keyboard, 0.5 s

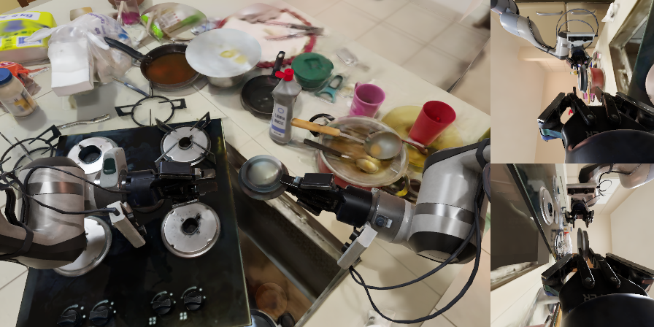R 83 560 320, -92 1 38, -1 -100 0, 20. L -70 558 324, 99 0 13, 0 100 -1, 50. Camera 748, 0 84 55, 100 0 0

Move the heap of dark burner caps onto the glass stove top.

R> s1 x20 L> d31 f3 w4 x1
